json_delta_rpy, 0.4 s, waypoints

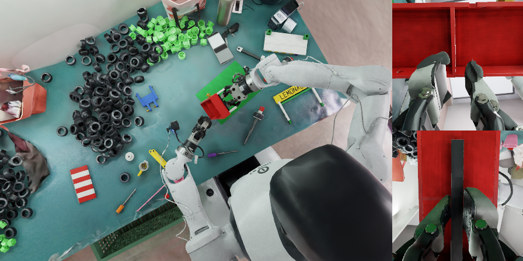R 388 -36 204, -2 83 -55, -98 -11 -14, 13. L 354 49 207, 48 -88 2, -13 -5 99, 17. Camera 296 130 1265, 4 -2 -100, -48 -88 0

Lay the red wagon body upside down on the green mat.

{"right": {"position": {"x": -0.1, "y": 0.2, "z": 0.2}, "rotation": {"roll": 0.1, "pitch": 0.3, "yaw": -0.4}, "grip": 0.00}, "left": {"position": {"x": -0.1, "y": 1.5, "z": -1.8}, "rotation": {"roll": 0.3, "pitch": 0.3, "yaw": 0.3}, "grip": 0.17}}
